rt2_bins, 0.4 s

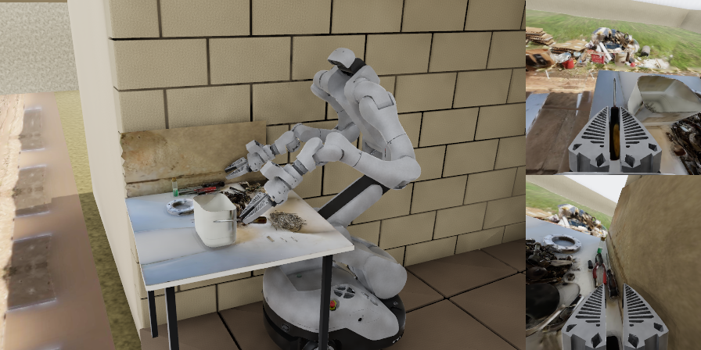R 419 -325 76, 81 -33 -49, -16 -92 37, 39. L 540 305 142, 75 -8 -66, -2 -100 9, 22. Camera 987 1681 827, -33 -88 -34, -94 35 0

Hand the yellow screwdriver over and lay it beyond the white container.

0 128 128 127 128 128 128 170 137 127 61 143 154 129 255
